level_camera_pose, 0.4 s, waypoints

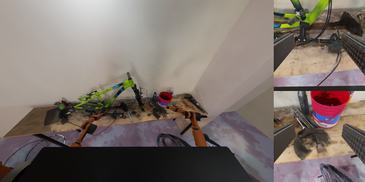R 406 751 574, 1 66 75, 100 -1 0, 72. L -410 798 508, -4 65 75, 100 3 2, 73. Base. Camera 1054, 0 66 75, 100 -1 0
R601688394501566575600499500072 L398700377496565575600503502073 B500500500

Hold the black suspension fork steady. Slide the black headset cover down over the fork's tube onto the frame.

L398699377496566575600503502073 B520498500
